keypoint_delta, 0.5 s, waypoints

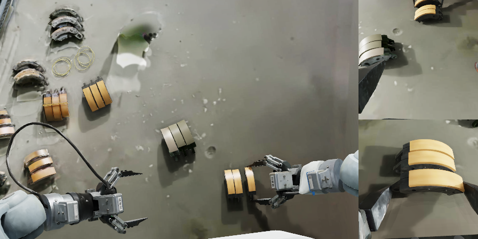R 180 1314 60, -74 67 -4, -13 -8 99, 83. L -81 1210 27, 80 58 16, 13 10 -99, 101. Camera 1331, 0 99 17, 100 0 0

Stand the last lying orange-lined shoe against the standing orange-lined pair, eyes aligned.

R489508499499500516502501483 L500500500501500495500500504
